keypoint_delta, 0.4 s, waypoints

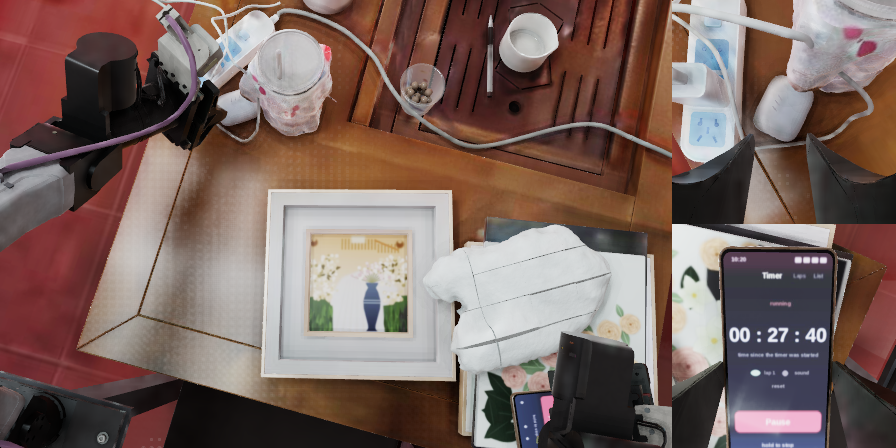R 293 721 -92, 61 80 2, 9 -4 -99, 78. L -169 754 315, 57 59 57, 71 -1 -71, 38. Camera 833, 0 98 19, 100 0 0

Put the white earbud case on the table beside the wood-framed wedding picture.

R504503500511492465504498548 L500502501498500503504500496
